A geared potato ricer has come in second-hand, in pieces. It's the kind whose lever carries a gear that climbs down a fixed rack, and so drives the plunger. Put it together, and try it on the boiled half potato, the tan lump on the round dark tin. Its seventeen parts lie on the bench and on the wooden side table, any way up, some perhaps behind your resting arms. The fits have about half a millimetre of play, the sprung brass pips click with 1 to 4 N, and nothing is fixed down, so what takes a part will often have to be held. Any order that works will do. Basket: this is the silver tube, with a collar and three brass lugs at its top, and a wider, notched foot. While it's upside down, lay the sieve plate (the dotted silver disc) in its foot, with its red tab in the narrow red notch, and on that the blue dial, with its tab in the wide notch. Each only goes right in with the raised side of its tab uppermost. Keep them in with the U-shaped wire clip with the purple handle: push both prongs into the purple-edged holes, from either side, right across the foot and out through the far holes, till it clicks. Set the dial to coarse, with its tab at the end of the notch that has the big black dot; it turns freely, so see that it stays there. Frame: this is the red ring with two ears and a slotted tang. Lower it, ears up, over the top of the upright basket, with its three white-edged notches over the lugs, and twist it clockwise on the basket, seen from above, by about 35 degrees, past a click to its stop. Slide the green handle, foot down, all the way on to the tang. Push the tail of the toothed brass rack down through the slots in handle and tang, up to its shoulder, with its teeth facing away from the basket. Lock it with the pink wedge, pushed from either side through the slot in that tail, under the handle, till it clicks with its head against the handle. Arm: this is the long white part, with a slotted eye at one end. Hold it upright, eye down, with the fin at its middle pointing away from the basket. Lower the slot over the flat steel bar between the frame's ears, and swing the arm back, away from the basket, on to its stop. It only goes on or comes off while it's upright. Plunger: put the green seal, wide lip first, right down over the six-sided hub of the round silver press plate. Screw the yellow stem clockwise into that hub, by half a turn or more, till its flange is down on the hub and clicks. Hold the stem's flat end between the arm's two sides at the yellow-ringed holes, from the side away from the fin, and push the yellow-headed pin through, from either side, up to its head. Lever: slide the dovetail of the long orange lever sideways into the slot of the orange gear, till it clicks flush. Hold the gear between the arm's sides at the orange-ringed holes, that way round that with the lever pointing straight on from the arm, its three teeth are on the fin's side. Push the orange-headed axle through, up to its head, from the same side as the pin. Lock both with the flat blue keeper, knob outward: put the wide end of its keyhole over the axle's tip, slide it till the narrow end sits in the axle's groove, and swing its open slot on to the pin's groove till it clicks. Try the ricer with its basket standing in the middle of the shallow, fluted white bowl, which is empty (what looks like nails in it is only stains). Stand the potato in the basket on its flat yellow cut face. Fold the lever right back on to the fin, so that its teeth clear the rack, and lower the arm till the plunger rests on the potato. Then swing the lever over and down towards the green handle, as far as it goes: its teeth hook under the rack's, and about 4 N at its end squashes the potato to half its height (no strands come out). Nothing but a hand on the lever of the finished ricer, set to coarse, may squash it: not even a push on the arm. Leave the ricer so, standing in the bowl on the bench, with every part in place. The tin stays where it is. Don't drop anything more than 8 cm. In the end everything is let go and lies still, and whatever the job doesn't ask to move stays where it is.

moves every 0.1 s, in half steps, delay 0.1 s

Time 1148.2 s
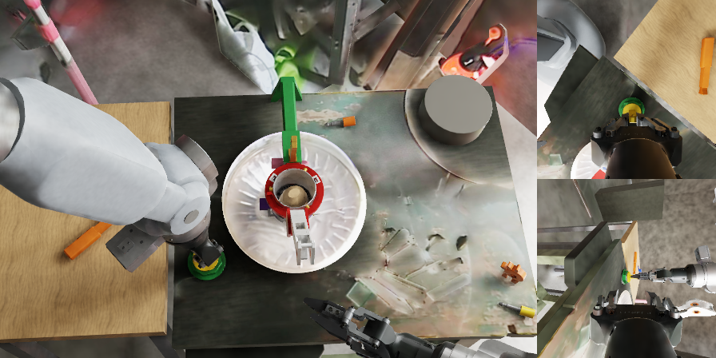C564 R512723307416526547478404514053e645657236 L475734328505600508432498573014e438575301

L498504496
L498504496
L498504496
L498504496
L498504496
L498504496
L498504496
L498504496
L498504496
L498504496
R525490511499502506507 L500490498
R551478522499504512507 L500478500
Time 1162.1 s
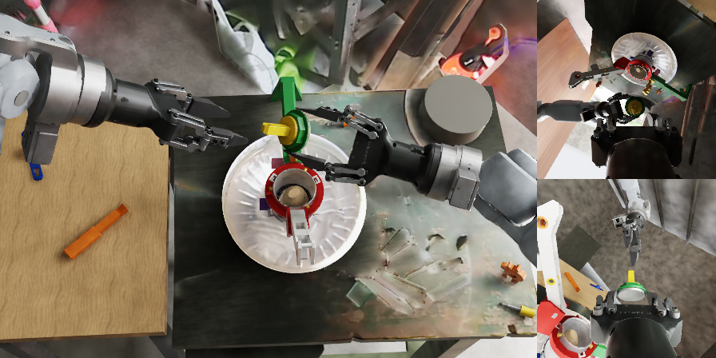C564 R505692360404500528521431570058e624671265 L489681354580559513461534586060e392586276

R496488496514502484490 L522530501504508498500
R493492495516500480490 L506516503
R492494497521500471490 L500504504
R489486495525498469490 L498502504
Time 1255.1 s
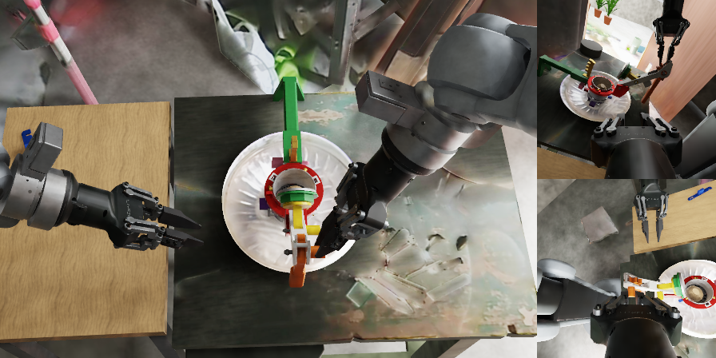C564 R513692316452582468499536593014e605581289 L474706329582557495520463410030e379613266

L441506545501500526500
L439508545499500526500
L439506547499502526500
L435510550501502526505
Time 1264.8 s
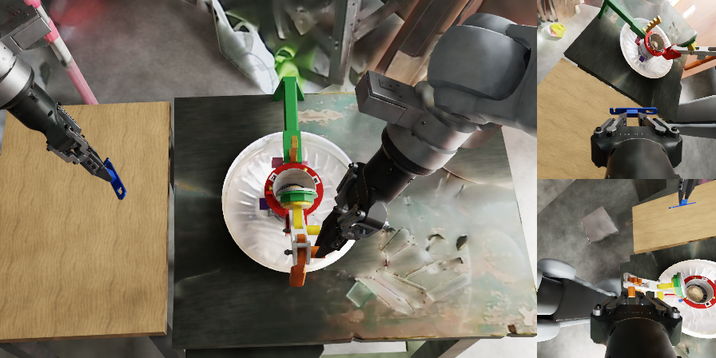C564 R514692316452582468499536593014e605581289 L446709349551583477543453423022e400599291

L566476462493492475490e486494484
L562480461493494477490
L562482459491494475490
L564480460491494475490
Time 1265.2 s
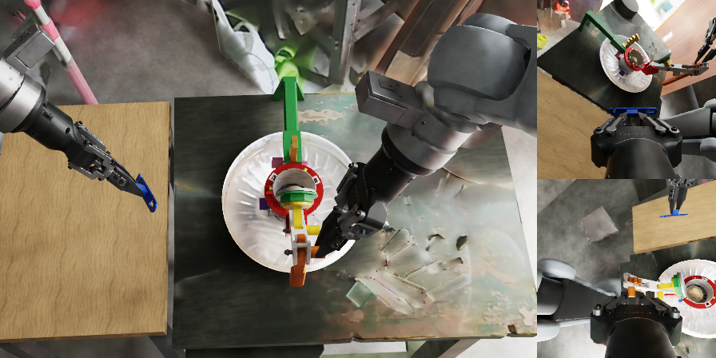C564 R514692316452582468499536593014e605581289 L459704342566571477538441429022e396599287

L560484463493494477490
L562486463493494475490
L564486460491494473490
L556490463491496477490
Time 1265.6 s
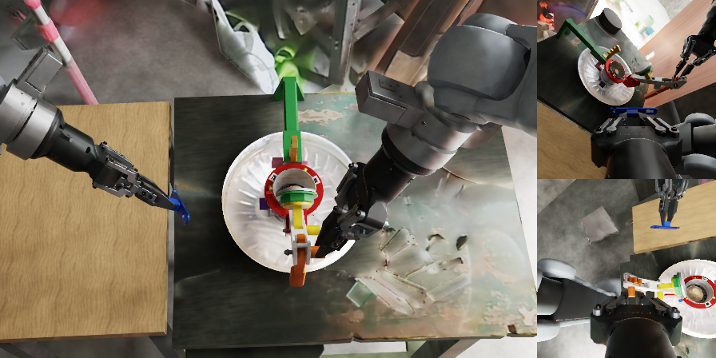C564 R514692316452582468499536593014e605581289 L471702334579557477531431434022e392603284

L556490463491496475490
L562488463489494471490
L548494466491494477490
L549494468491496475490
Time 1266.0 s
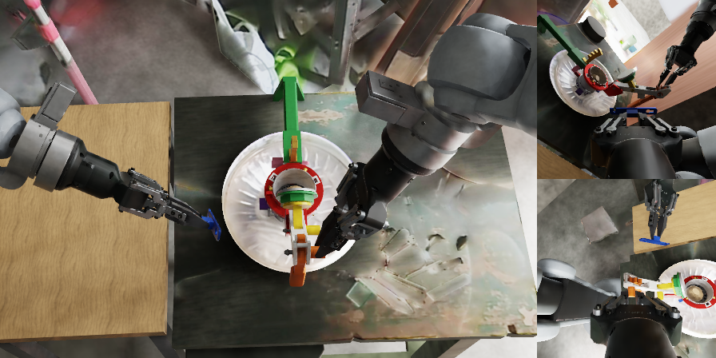C564 R514692316452582468499536593014e605581289 L482700327588541477521422440022e391609284

L555492467488494469490
L541500471492496479490
L536498480494498483490
L537494486494498481490
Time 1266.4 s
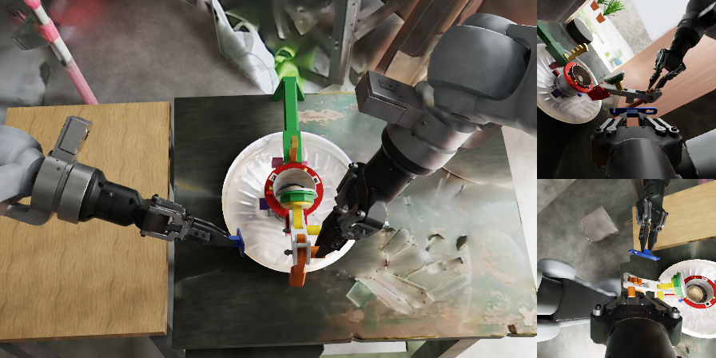C564 R514692316452582468499536593014e605581289 L490699323595524479509416446022e391615285

L534500482494498483490
L525500489496498486490
L522498495497500492490
L520498500
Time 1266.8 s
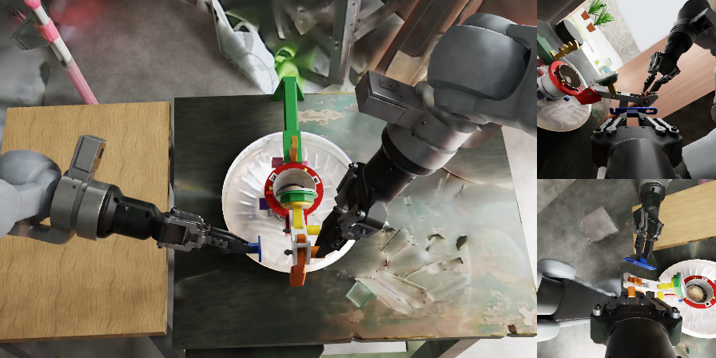C564 R514692316452582468499536593014e605581289 L496699319597514479502414450022e392619287

L517498504e498510498
L514498500e496512496
L512498501
L512498501
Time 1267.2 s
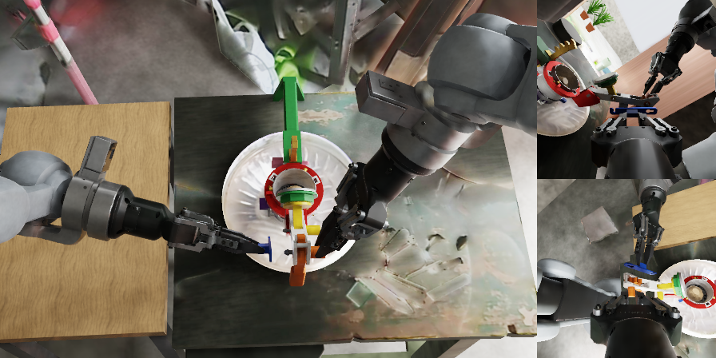C564 R514692316452582468499536593014e605581289 L499699320597514480502414449022e392621287

L514498500
L512496501
L508496499
L504498500
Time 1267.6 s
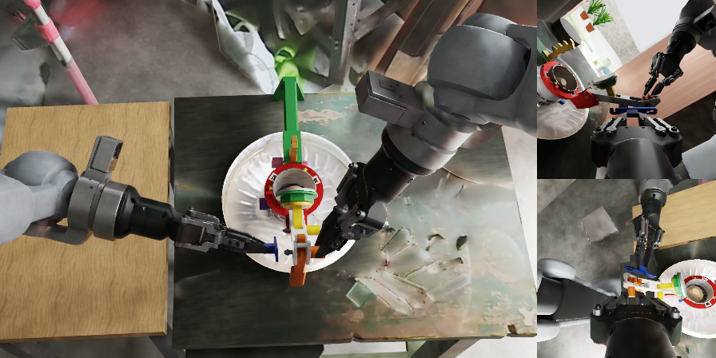C564 R514692316452582468499536593014e605581289 L500699320597514479502414449022e393621288

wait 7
L500498504500500502490
L505498505498502504490
L506498503
L508500501
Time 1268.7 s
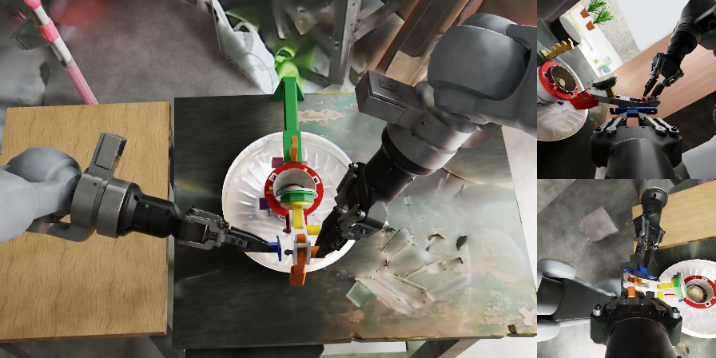C564 R514692316452582468499536593014e605581289 L502699320596515478502413450022e393621288

L506500501
L510500501
L510500499
L510500499
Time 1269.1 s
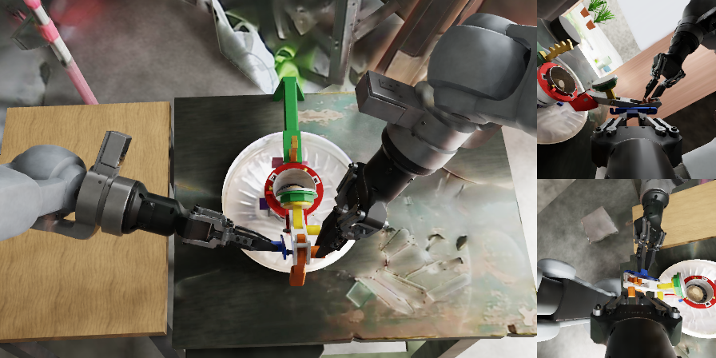C564 R514692316452582468499536593014e605581289 L503699320596516478503413450022e394621289

L510500501
L510500501e496506496
L506500501e495506495
hold
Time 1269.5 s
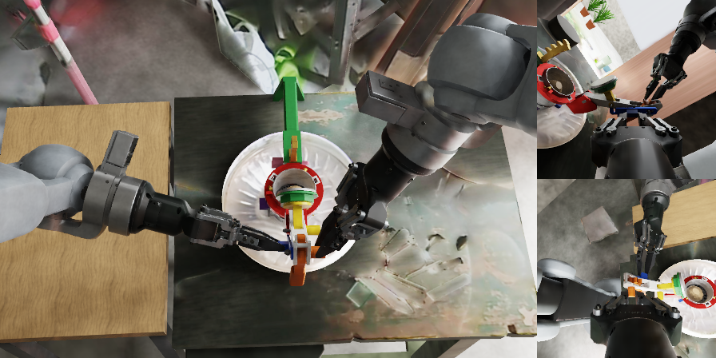C564 R514692316452582468499536593014e605581289 L505699321596516478503414450022e394621289

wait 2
L500502500
L500506502500500498490
L500508504
L499508506
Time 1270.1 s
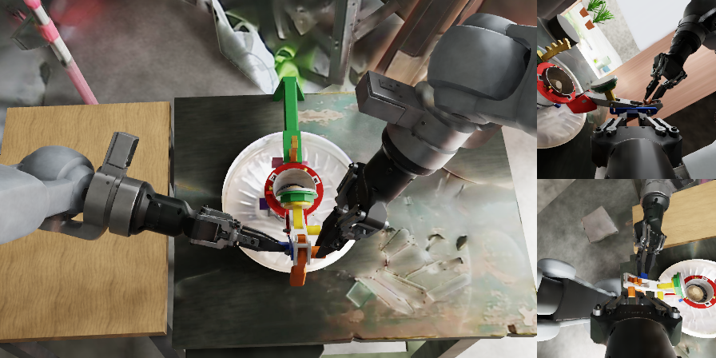C564 R514692316452582468499536593014e605581289 L505700320596514478502413450022e395622290

L499508506502500498490
L501508506
L501504506506500499490
L499498506512500499490
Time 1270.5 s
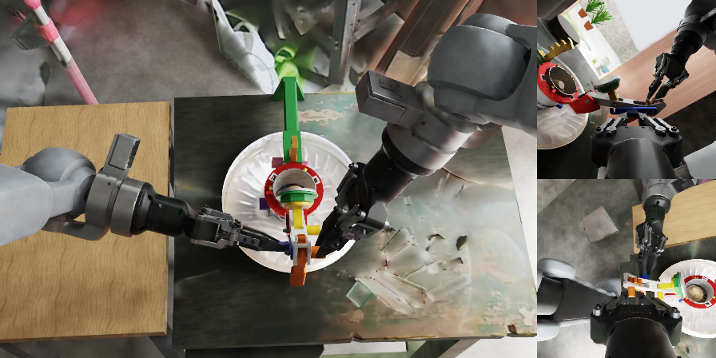C564 R514692316452582468499536593014e605581289 L505701321597514478501414449022e396624290

L498498504508500499490
hold
hold
hold
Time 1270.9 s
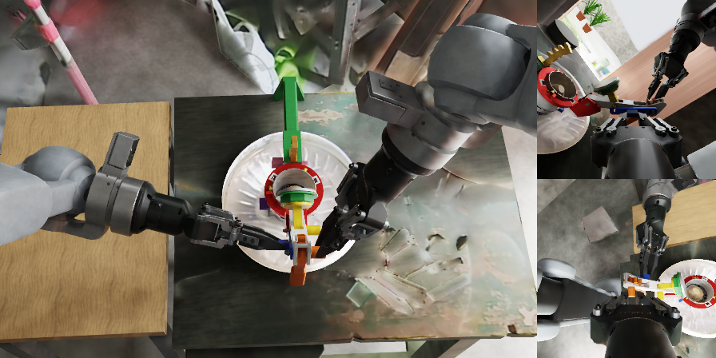C564 R514692316452582468499536593014e605581289 L505701322597514479500416446022e395623290

L498496504508500501490
L498494504516500500490
L499494506518498500490
L500494504518500500490
L501494506518500500490
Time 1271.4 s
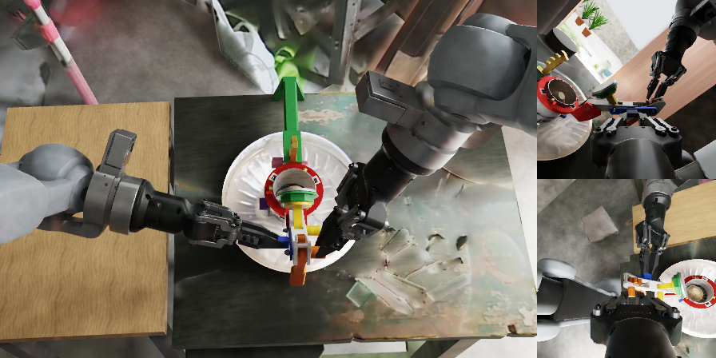C564 R514692316452582468499536593014e605581289 L505700323597517481501423436022e394622289

L501494506518500500490
L500496502510500499490
L500496502
L500496502
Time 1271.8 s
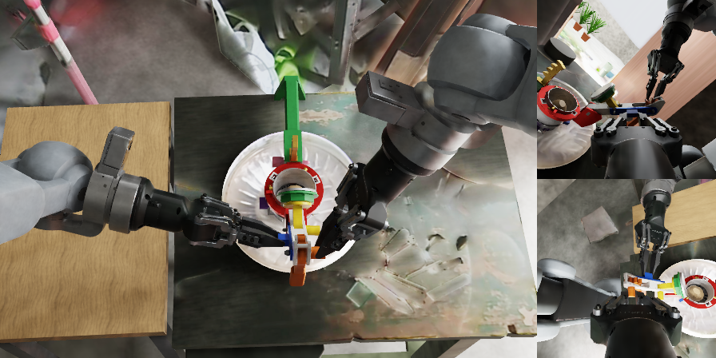C564 R514692316452582468499536593014e605581289 L505700323597518482501428431022e393621288

L500496502
L500496502
L500496502
L500496502
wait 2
L500498502500500500514
L500498502500500500511
L500498502500500500509
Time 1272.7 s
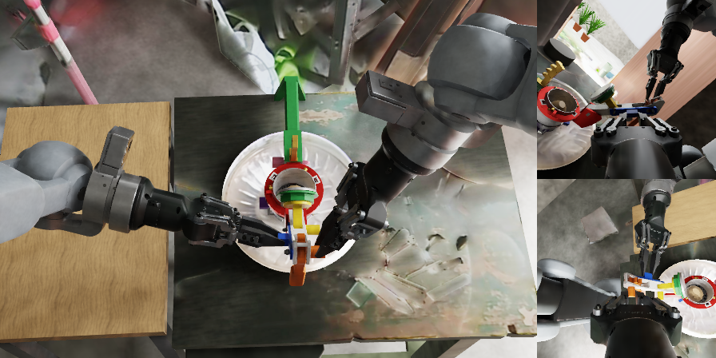C564 R514692316452582468499536593014e605581289 L505698324597517482500428430030e393621288

L498508498
L498508496
L498508496
L498508496
L486504498
L474502501
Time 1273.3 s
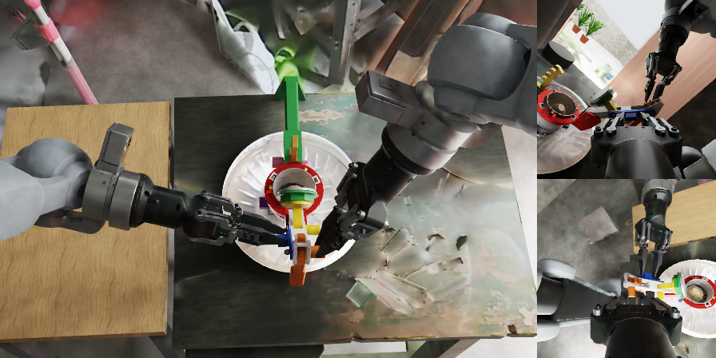C564 R514692316452582468499536593014e605581289 L504698324597517482500428430031e392621287

L453498508
L439498511
L457502509
Re494492499 L484506504
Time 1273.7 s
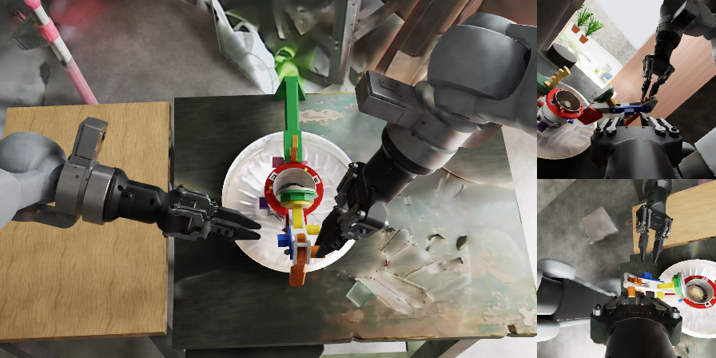C564 R514692316452582468499536593014e605581289 L495696326597517482500428430031e390620285

R501482524506500499490e491482495 L500506496
R500466550514500500490 L500506496
R498464555514500500490 L500506496
R499470561514500500490 L500506496
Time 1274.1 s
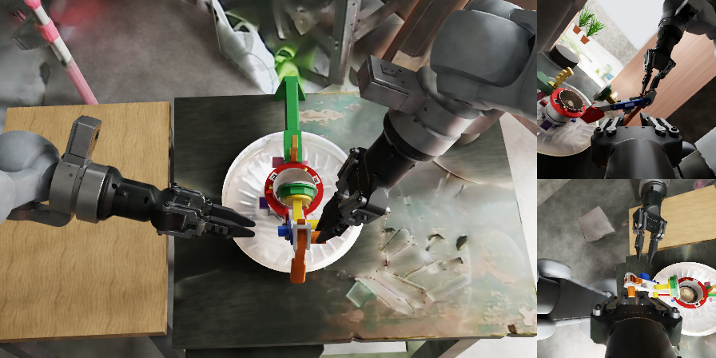C564 R514687323452584473499530595014e603579288 L495696326597517482500428430031e390620284

R500474566514500500490 L500506496
R499478563514502500490 L500506498
R499488564514502500490
R498492571516500500490 Le495508495
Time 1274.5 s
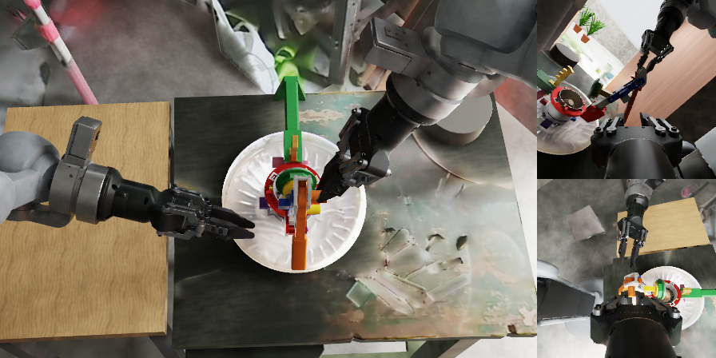C564 R514684334452586481500521598014e601578288 L495697325597518482500428431031e390620284

R497496565514500500490 Le495508493
R497504563514500500490
R496512569514500502490e496532521
R497512561512500501490e500534518
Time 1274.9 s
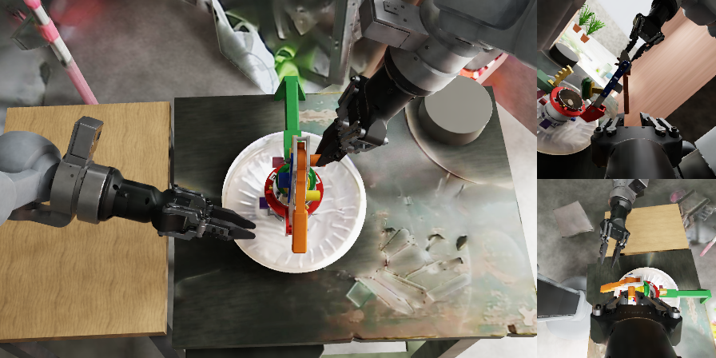C564 R514685347452587490499511599014e599580291 L495697325597518481500428431031e389621284

R495520557512502503490
R495528563514502502490
R497524547510500501490
R498522536508500499490
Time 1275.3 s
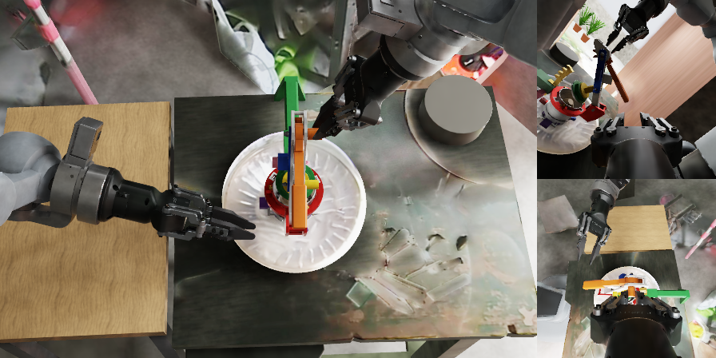C564 R514690358452588497500503600014e598586294 L495697325597518482500428431031e389621284

R498524536510500501490e503530512
R498530534510500501490e507536511
R495526529508502503490
R496520521506500501490
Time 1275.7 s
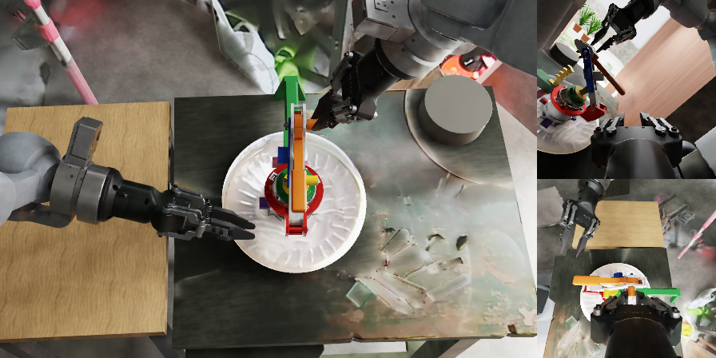C564 R514695364452588503500497600014e598591297 L495697325597518482500428431031e389621284

R498516516506500501490
R498516514
R498516514504500500490
R499510510e510522503
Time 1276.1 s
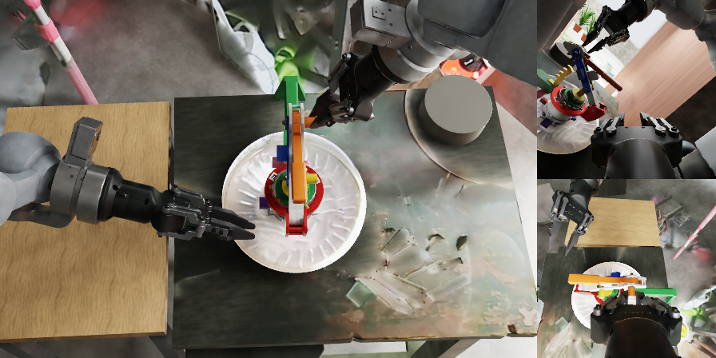C564 R513699367452587505500494600014e598594298 L495697325597518482500428431031e389621284

R499508508504500500490e514522502
R497506506
R497508506502500502490
R497508508
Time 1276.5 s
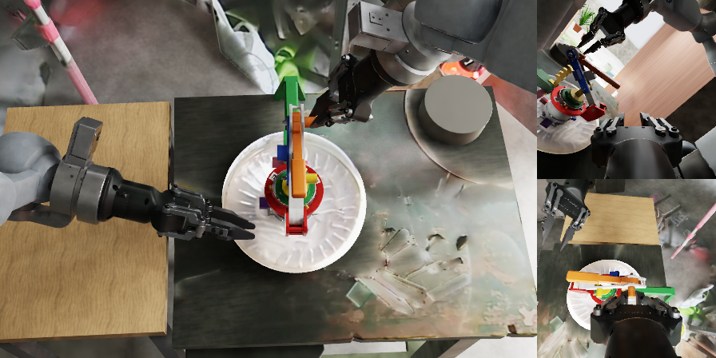C564 R514701368452588507500492600014e599597298 L495697325597518482500428431031e389621284

R497508508504500502490
R497508508
R496506504 Le495506493
R498504504e510514499 Le495506493
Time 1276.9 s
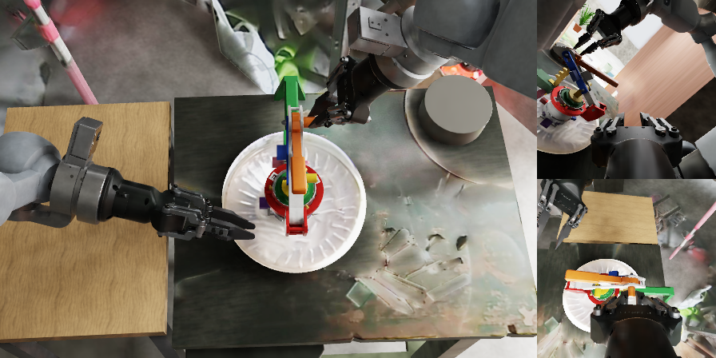C564 R513703369452587508500490600014e599599299 L495697325597518481500428431031e389621283

Re510512499
R498496500
hold
hold
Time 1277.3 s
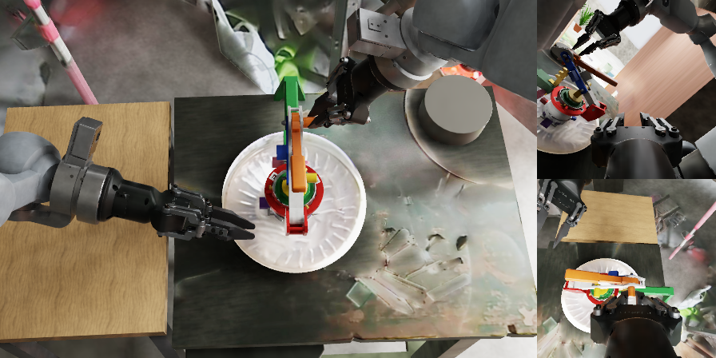C564 R513703369452587508500490600014e600600299 L495697325597518482500428431031e388622282

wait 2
R498498502502500500514 L506502513495488505478
R498498502502500500511 L511506529491474509478
R510480499502500500509 L515500528489470507484
R522464495 L517500524487472506500
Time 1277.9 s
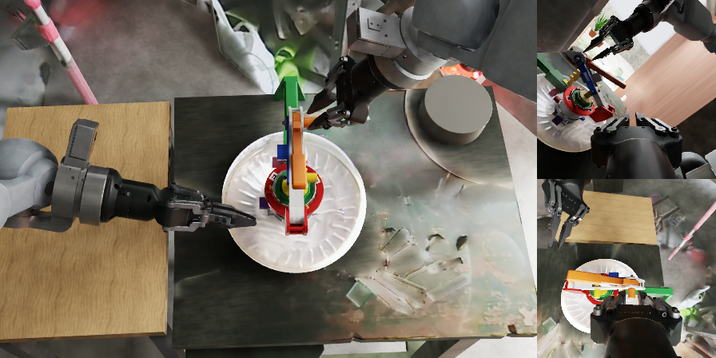C564 R514702369452587509499489599024e602599297 L496699331597523496515425436009e386621279

R537452492500510500500 L517500524489474505491
R547452485500518498500 L517500524489474505492
R534466484500514498500 L514496515492484503500
R532478478500520498505e544484467 L516496514492482503500
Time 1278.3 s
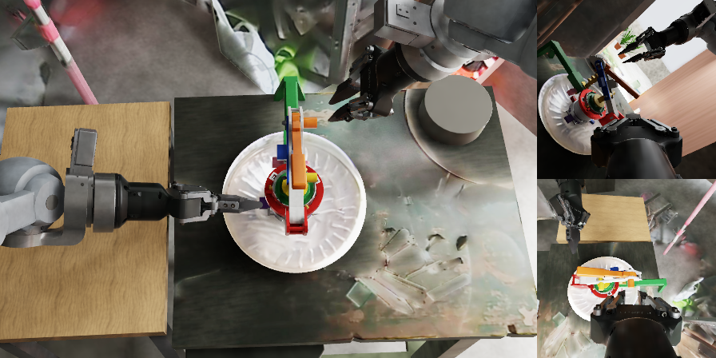C564 R522693368454587514508489599024e609593292 L498700336596527511528421446000e383621275

R541484471500534498505e553482458 L515500528490474503500
R546484460500538500509 L519500526490470501500
R541488453500536500506 L519500526490470501500
R534496448500536500509e543476453 L513498509492484501500
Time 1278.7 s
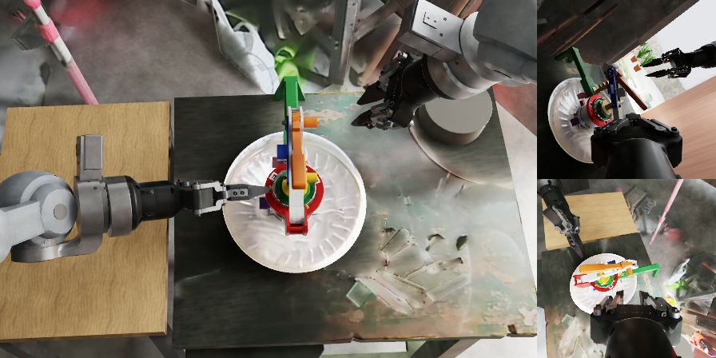C564 R531690363460588526535488593032e619590284 L501701344590531529541418460000e382620272

R524496447500536502506e531470456 L508494497
R524506445502536502500 L502496500
R520514443502536502500 L502496500
R505518439502534504505e510484479 L502496500
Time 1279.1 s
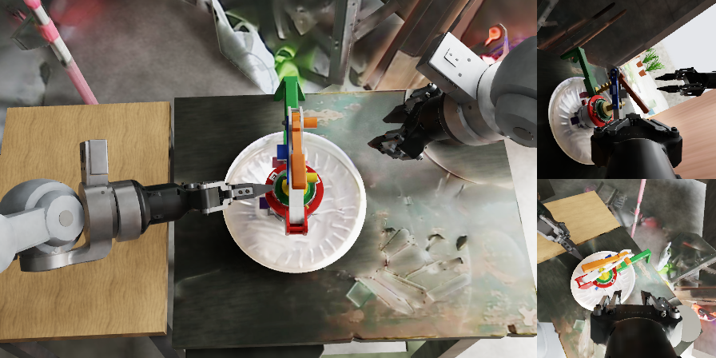C564 R536689354467586539560487579038e625587276 L501701343590532530542418461000e381620272

R493520440503534506505e491470491 L502496500
R492528445504536504507 L502496500
R483534444505536505505 L502496500
R469538441503534508500
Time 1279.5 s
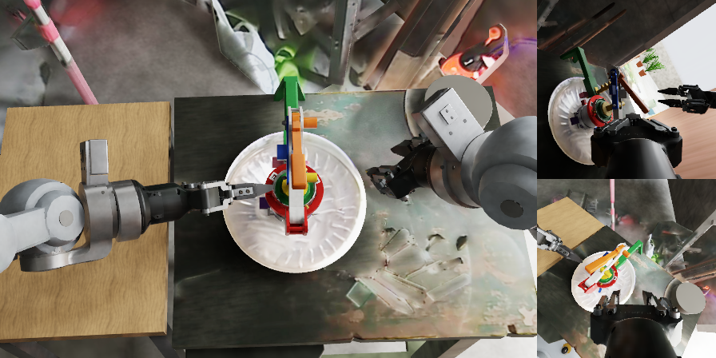C564 R535693345476583551580487559045e624586276 L501701343590532530542418461000e381620272

R461540444505532509500e460520551
R454544449507532509500e443532565
R452550447505532509500
R442550452505532511500
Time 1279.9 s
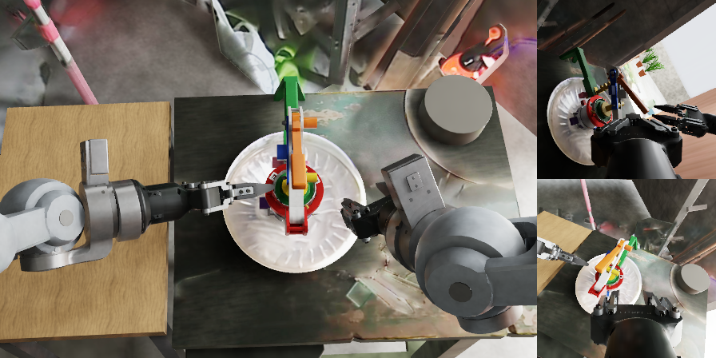C564 R527700337485577561593491535046e615592287 L502701343590532530542418461000e381620272

R441550459507530511500
R458536471503518508500
R461532476503516508500
R463528490507522509500
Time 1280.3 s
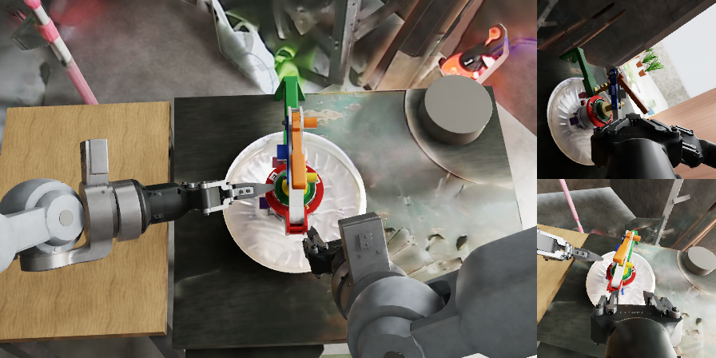C564 R519706333491573568598496517046e601603299 L502701343590532530542418461000e381620272

R454536481505518509500
R475522491502510504500
R484520498502506502500
R489520507504508504500e487546508
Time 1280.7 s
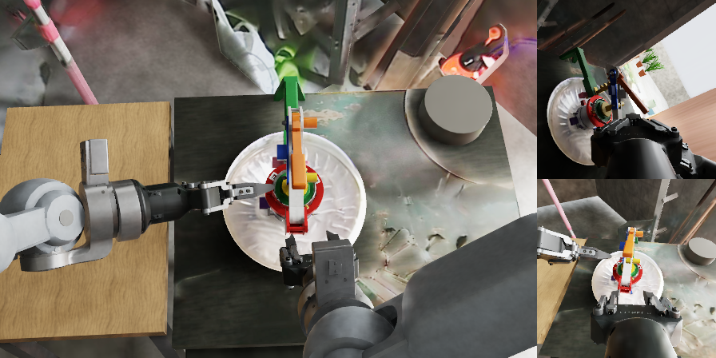C564 R513710331494571571600500509046e591611304 L502701343590532530542418461000e381620272

R489524505502508502500e491554507
R490524503500508502500
R489516505
R492514503500504502500
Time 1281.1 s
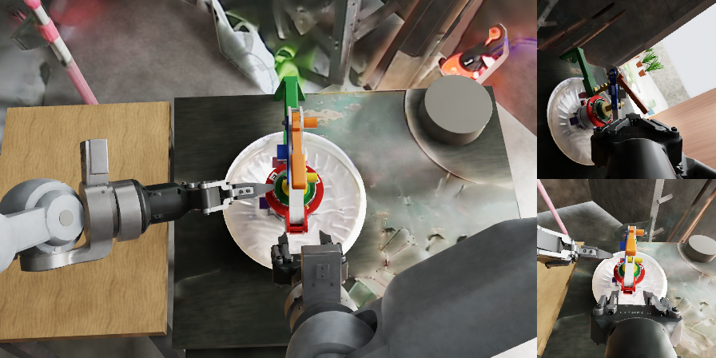C564 R510714332496569572600502505046e589618305 L502701343590532530542418461000e381620272

R496512504e502534500
R496514502500504502500e504540500
R496514500500506502500
R496512502
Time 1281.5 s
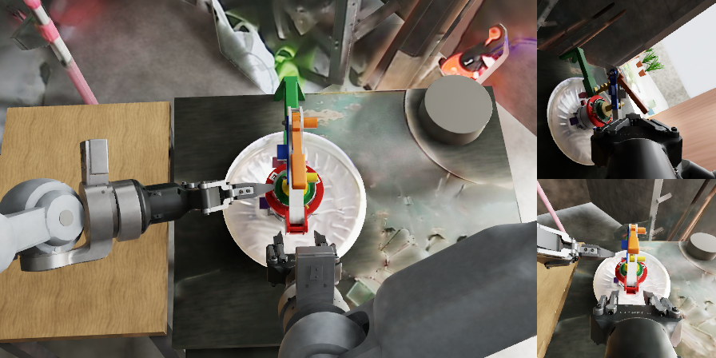C564 R509716333497569573600503502046e588623305 L502701343590532530542418461000e381620272

R496506500
Re504516498
Re504514498
R502504498
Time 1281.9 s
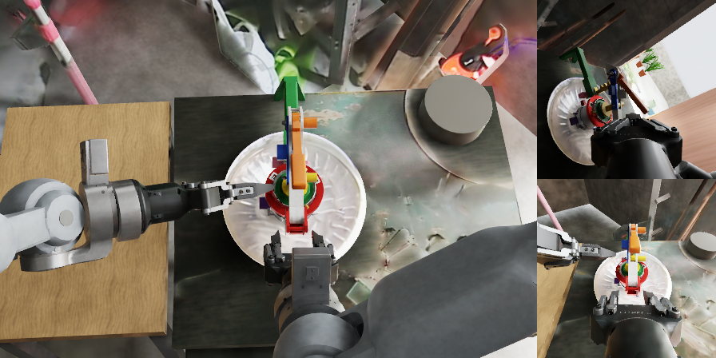C564 R509716333497569573600503501046e588625305 L502701343590532530542418461000e381620272

hold
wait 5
R501516512 L517506506
R501528524 L534512512
R503530528500502500500 L542516511
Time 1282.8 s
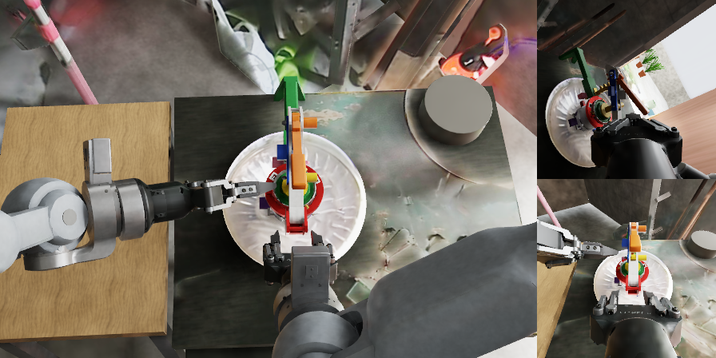C564 R508719335497569573600503501046e589627305 L505701344590531530541418461000e383621274

R505522522e517532492 L532514512
R502516514e519530492 L523512509
R501514508 L519510508
R499506508 L517510506
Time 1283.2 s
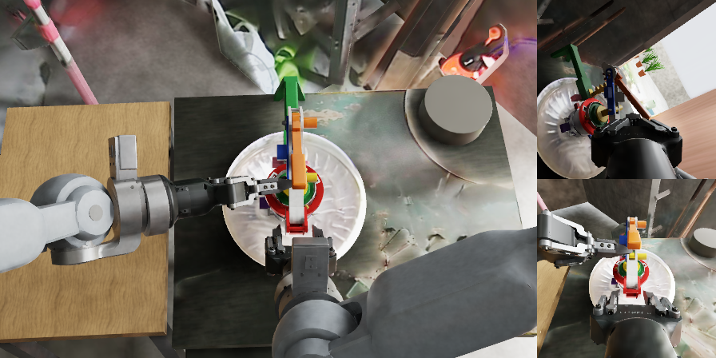C564 R509723338498569572600503500046e590631304 L510703346590531530542418461000e386622280

R499504508 L515508506
R499504506 L513508507
R498504504e509514495 L511506505
R498504504e511516495 L511506505
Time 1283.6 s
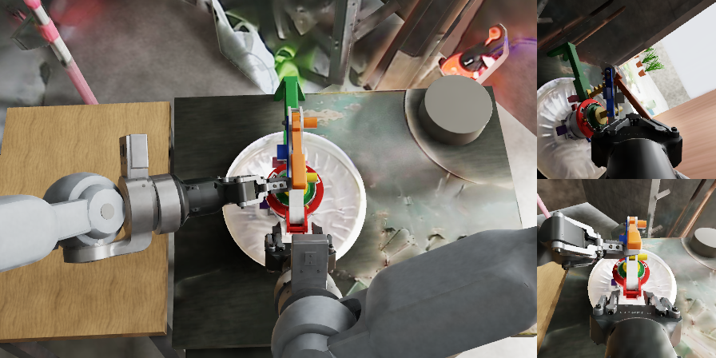C564 R509723339497569573600503501046e591633304 L513704347590531530542418461000e388623282

R500504502 L509506505
R498502504 L504504502
R499504506
R498502504
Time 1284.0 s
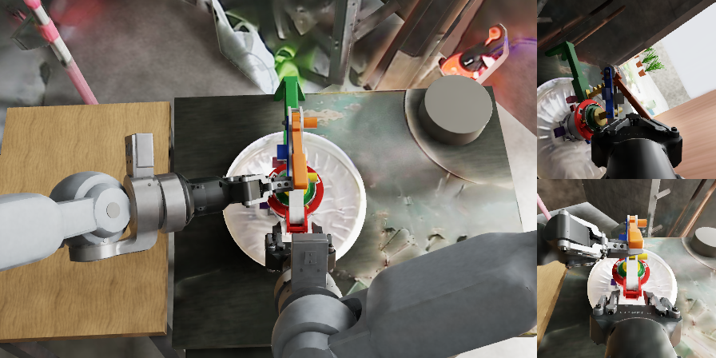C564 R509724340498569573600503500046e592634303 L514704347590531530542418461000e389623283

hold
R498500500500498502460
R498500500500498502460
R498500500500500500465
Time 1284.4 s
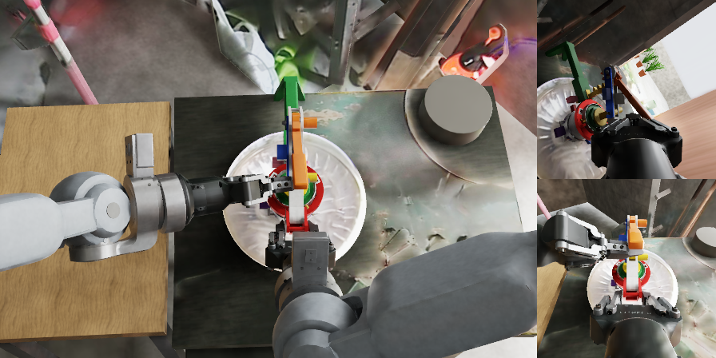C564 R509724340497569573600504501030e592635303 L514705347590531530542418461000e389623283

R498500498500500500471
R498500498500500500471
R498500498500500500471
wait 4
L502474504
L503446508
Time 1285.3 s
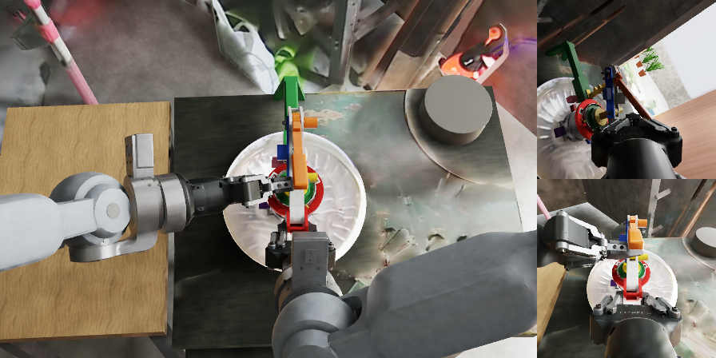C564 R509724340497569573600503500030e592635303 L514704347590532530542418462000e388622282

L504424514
L504426514
L503432522
L504436532
